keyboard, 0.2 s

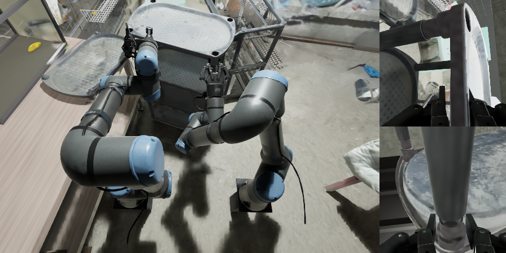R 122 641 681, -4 -49 87, -100 -5 -8, 38. L -173 627 792, -12 38 92, 14 -91 40, 23. Camera 1447, 2 88 47, 100 -2 0

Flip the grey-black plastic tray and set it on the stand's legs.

R> f4 x38 L> f4 x23
